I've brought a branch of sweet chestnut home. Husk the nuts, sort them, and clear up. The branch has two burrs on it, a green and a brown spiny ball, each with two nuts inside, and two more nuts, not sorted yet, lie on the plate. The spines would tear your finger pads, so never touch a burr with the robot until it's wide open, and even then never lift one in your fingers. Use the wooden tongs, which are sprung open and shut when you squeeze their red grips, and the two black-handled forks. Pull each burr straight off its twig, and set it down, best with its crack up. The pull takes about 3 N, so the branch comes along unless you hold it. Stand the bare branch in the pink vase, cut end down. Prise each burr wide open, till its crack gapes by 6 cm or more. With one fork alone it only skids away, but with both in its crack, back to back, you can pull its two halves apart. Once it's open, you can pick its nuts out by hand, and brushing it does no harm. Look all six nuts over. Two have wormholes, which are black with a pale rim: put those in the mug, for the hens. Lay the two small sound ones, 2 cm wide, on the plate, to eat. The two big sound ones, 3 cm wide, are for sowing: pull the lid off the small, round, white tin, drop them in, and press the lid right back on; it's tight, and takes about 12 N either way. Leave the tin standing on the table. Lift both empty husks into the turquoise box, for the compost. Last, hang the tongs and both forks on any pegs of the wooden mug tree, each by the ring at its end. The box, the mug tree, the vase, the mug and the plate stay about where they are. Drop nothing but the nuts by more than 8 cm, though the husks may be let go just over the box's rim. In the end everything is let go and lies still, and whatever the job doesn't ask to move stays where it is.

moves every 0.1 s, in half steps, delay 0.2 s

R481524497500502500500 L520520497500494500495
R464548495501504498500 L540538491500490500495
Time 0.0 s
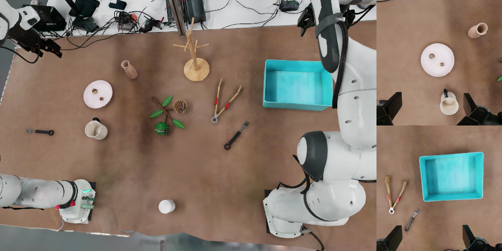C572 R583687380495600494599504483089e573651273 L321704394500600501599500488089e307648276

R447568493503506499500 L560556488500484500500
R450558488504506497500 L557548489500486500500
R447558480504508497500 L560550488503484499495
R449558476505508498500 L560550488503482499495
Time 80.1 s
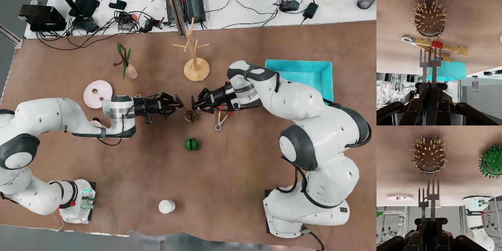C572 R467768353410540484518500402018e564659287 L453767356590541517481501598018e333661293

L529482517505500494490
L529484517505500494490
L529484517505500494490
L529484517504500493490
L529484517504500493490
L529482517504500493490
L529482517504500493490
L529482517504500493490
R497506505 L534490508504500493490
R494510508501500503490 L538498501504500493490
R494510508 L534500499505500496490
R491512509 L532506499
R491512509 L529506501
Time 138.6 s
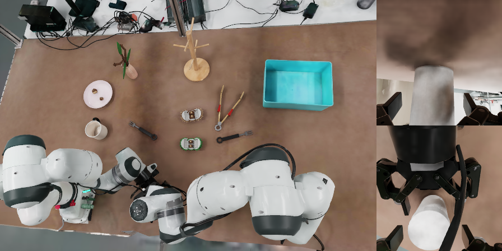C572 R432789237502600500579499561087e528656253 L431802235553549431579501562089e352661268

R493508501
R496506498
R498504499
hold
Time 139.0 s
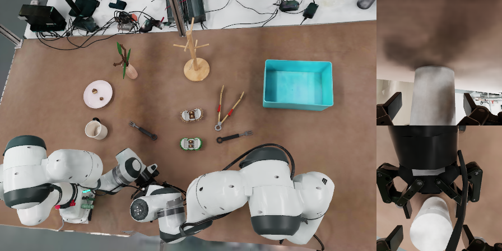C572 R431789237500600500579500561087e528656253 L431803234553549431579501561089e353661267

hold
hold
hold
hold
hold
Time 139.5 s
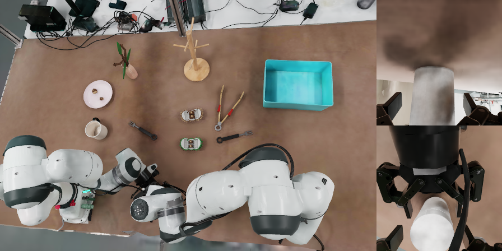C572 R430790237500600499579500561087e528657253 L431803234553550431579501562089e353661267

hold
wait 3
R502500501500498500460 L500498500498500499460
R502500501500498500460 L500498500498500499460
R502500501500498500460 L501498498498500499460
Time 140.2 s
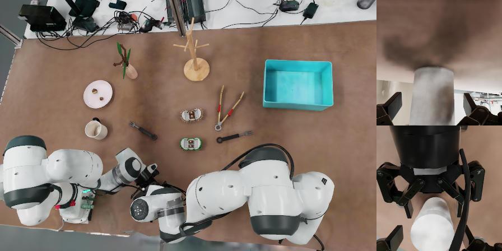C572 R430790237500600500579500561083e528657253 L431803235553550432579500562086e353661267

R503500499500498500460 L501498498498500499460
R503500499500498500460 L501498498498500499460
R503500499500498500460 L501498498498500499460
R503500499500498500460 L501498498498500499460
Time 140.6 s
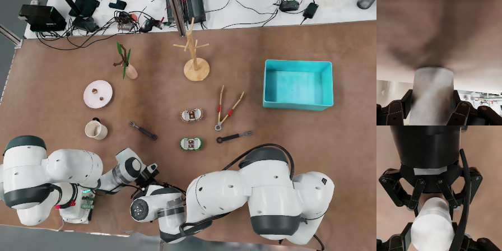C572 R430790237500600500579500561060e528657253 L431803235553550432579500562060e353661267

R503500499500498500460 L501498498498500499460
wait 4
R503494499
R503486499
R503478499
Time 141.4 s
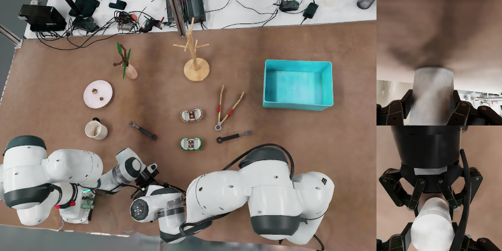C572 R430790237500600500579500562060e528657253 L431803235553550432579500562060e353661267

R503470499
R502462501
R504452502
R505430503
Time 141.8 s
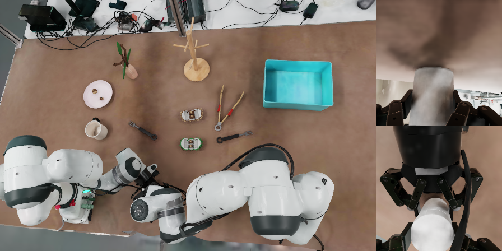C572 R430789236500600500578500563060e528656252 L431803234554549431579501562060e353661267

R504408505 L500502504
R530400507 L498506508
R554396508 L493512510504498505490
R554412508 L489514508504498505490
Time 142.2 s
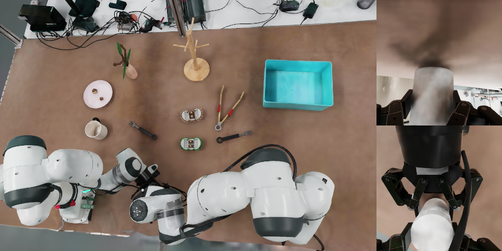C572 R431786236501600499578500563060e530655251 L432801233554547430579500561060e353661267

R587444506 L493510505
R605470505 L495506504
R622484504500504496490 L495504504
R600488506 L495504504
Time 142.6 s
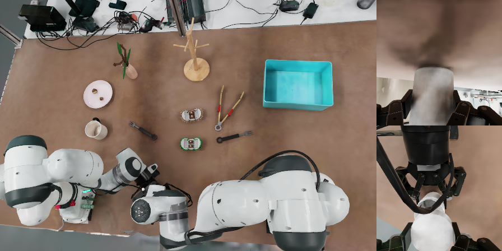C572 R437775236498600499578502563060e541649245 L432802234554547431579501562060e353661268

R598486510 L495504504
R599484508 L495504504
R606484507 L495504504
R588484509 L496502503
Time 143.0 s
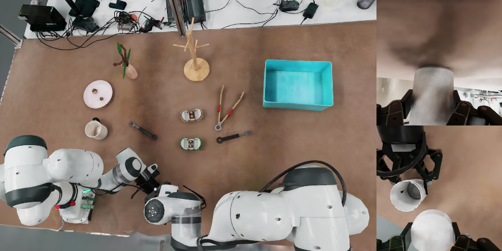C572 R449775236501600499578500563060e550646238 L432802234554548431579501562060e353661268

R589484510
R593484507
R598486505
R586486504
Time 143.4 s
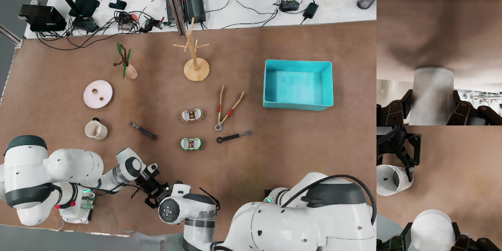C572 R461775237501600499578500563060e562645231 L432803235554549431578501562060e353661268

R580484503
R572484501
R565486500
R559488499
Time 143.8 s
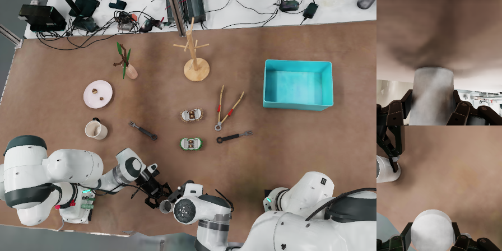C572 R472774238500600501578500563060e573645225 L432803235554549432578500562060e353661267

R553488498
R547488497
R541488494
R538490492
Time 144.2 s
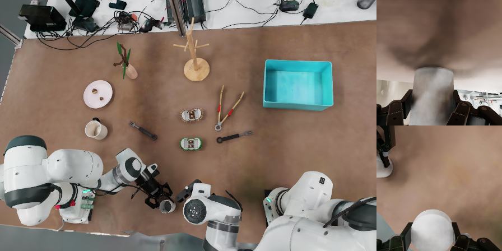C572 R479774239499600502578500563060e581647221 L432803235554549432578500562060e353661267

R536490491
R536490491e541516472
R530490493e536516474
R524492492
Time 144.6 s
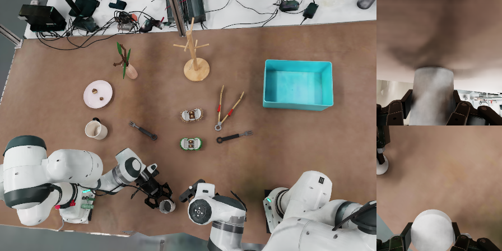C572 R482773239499600502578500562060e585648220 L431803234554549432578500562060e353661267

R519492494
R517494493
R515494492
R515494492
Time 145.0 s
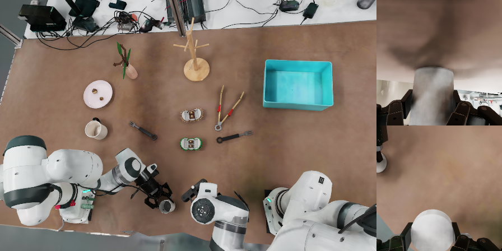C572 R484773239498600501578501562060e587649219 L431803234554549432578500562060e353661267

R514494491
R514496491
R514496491
R514496491
R514496491
R514496491
R512494495
R507496499
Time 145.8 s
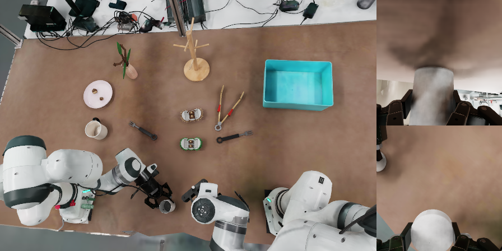C572 R484773238499600500578501562060e588649219 L431803235554549432578500562060e353661267

R504496505
R503498504
hold
hold
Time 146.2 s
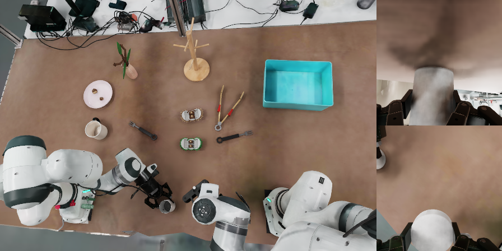C572 R485772238499600500579501562060e589650218 L431803234554549432578500562060e352661267

hold
hold
L500500500500502500530
L500500500500502500530
L500500500500502500530
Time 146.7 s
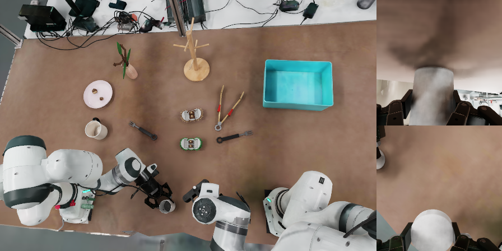C572 R486772238499600500579501562060e589650217 L431803235554549432578500562060e352661267

L498500499500502500521
L498502499499502502512
hold
hold
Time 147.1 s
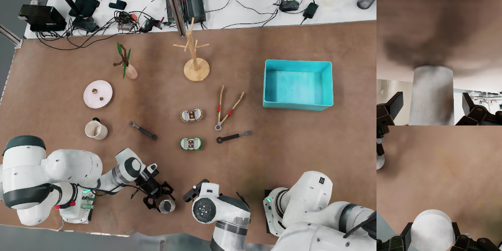C572 R486772238499600500579501562060e589650217 L432802235554549432578500562089e352661267

hold
hold
hold
hold
hold
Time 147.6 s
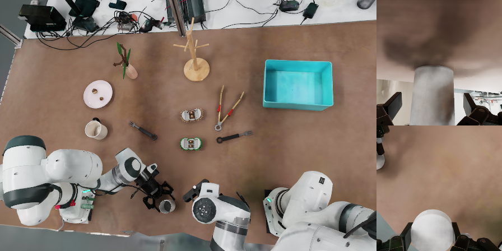C572 R486772238499600500579501562060e589650217 L431802234554549432579500562089e352661267

hold
L489490517
L475478535
L465466554
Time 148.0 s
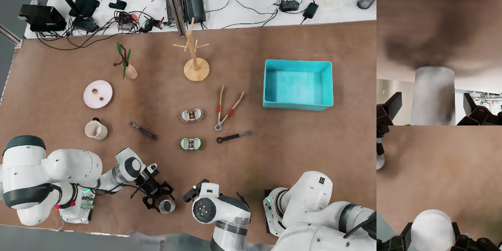C572 R486772238499600500579501562060e589650217 L431803235553549431579501561089e352660268

L459456567503498499500
L467454577508502502494
L479454581512504506494
L489460564512504506500
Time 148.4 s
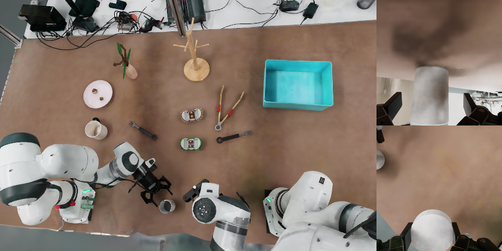C572 R486772238499600500579501562060e589650217 L428800242552550431579501561088e348659269

L504468567516506508490
L516478574520508510489
L527484588525510513492
L526490572520506510500
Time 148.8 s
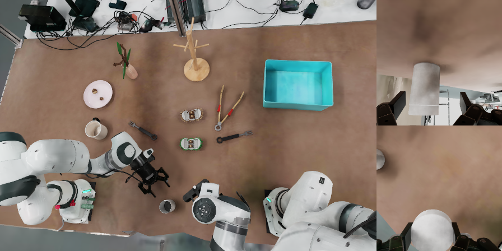C572 R486772238499600500579501562060e589650217 L426793254547556432582501557072e342655269

L529492575522506509490
L530494578523508512490
L533492589525508513493
L531492575520506508500
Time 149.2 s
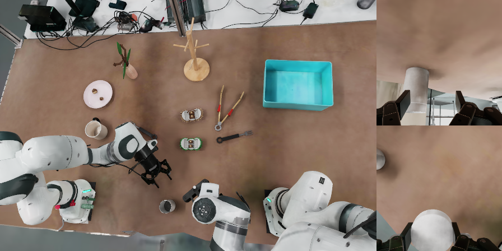C572 R485772238499600500579501562060e589650217 L429791263541564435585500553066e341654270

L535496576520506508489
L535500581522508509489
L539500590525510513493
L538504576520508510500
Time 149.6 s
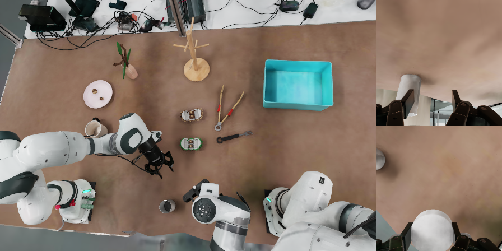C572 R485772238499600500579501562060e589650217 L433788274534572440587499548055e341655270

L539504576520508508490
L541506577520510508490
L544504585521510511491
L539504569518508509500
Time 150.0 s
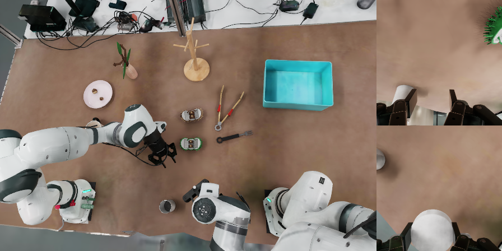C572 R485772238499600500579501562060e589650217 L437786288526581448590499543042e343656272

L541502568518510509500
L540502570520512510500
L544500581521514511500
L541502564516510508500
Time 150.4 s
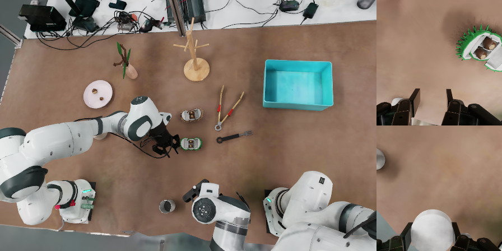C572 R485772238499600500579501562060e589650217 L440785298521587455592498540042e346658274

L541502568516510508500
L541504573520512508500
L546502582522514509500
L541502564519510507500
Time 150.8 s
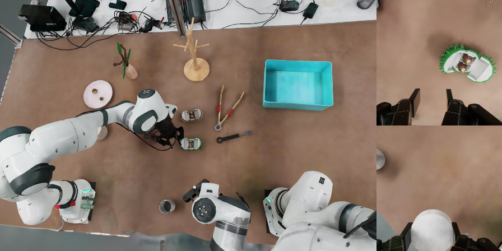C572 R485772238499600500579501562060e589650217 L444784310516591463594498535042e349661276

L545502566519510507500
L544504572520512508500
L547502583522514509500
L543504565519512507500
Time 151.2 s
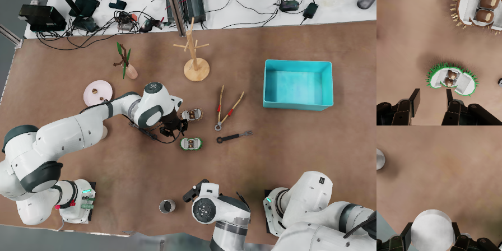C572 R485772238499600500579501562060e589650217 L448783321511595472595498530042e353665278

L546504568519512507500
L547506571520512508500
L550504582524514510500
L546504564520512508500
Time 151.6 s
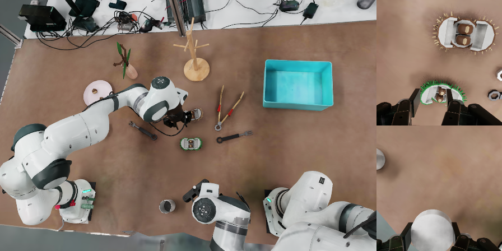C572 R485772238499600500579501562060e589650217 L452781334506598483597498524042e358670280

L547514562519512507500
L544522559519512507500
L541526557519510507500
L536524539513508505500
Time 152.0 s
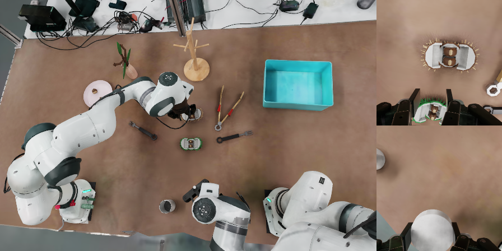C572 R485772238499600500579501562060e589650217 L455781344503600492598499519042e362676282

L531530523509508505500
L526534511505506503500
L522536505505506503500
L519534503504506502500
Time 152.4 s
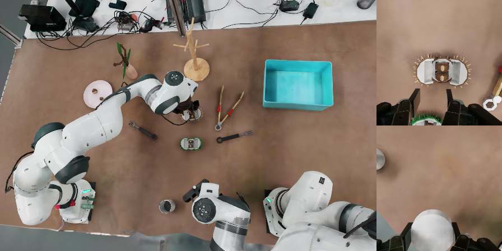C572 R485772238499600500579501562060e589650217 L458785351500600498599500517042e366681284

L521530504504506502500
L521526504504504500500
L522526505504504500500
L521526504505506498500
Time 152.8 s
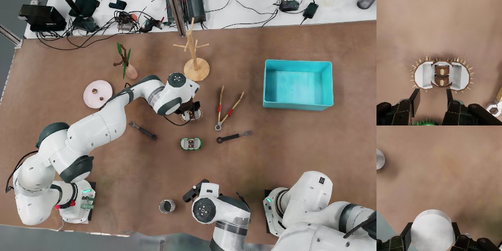C572 R485772238499600500579501562060e589650217 L458788351499600498599502516042e367684285

L522524505505506498500
L523518503505504498500
L523514503504504497500
L523510503504504497500
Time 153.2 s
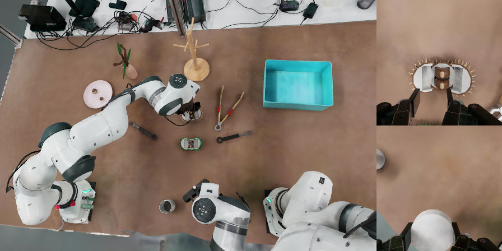C572 R486772238500600500579501562060e589650217 L458791352498600498599502516042e368685285

L521508502504504497500
L521508499504504497500
L521508499504504497500
L521508499504504497500
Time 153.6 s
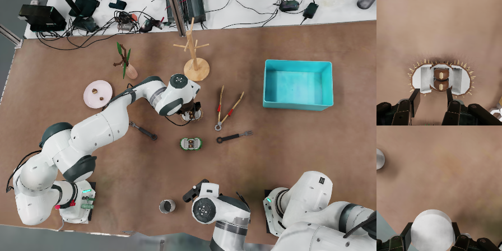C572 R485772238499600500579501562060e589650217 L458791352498600499599502516042e368686285

L521508499504504497500
L521508499504504497500
L521510499504504497500
L519510498504504497500
L514508498
L509504500
L508502502
L508502502
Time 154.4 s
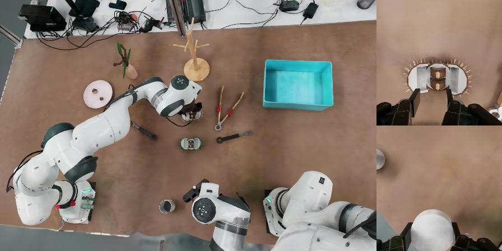C572 R485772238499600500579501562060e589650217 L460792352498600499599502515042e369687285

L506502501
L507502499
L507504499
L507504499
L507504499
L507504499
L507502499
L507502499
L504502500
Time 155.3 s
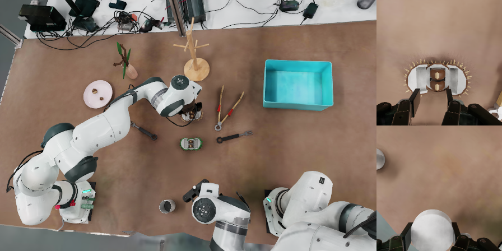C572 R485772238499600500579501562060e589650217 L460792352499600500599501515042e369687285

hold
hold
hold
hold
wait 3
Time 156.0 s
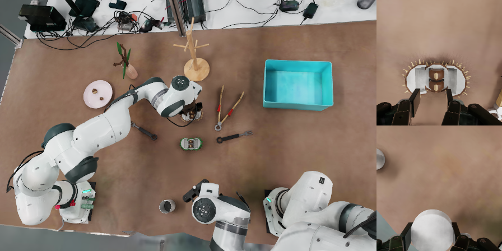C572 R485772238499600500579501562060e589650217 L460792352499600501599501515042e369687285

L501510498
L501520498
L501528498
L502534496
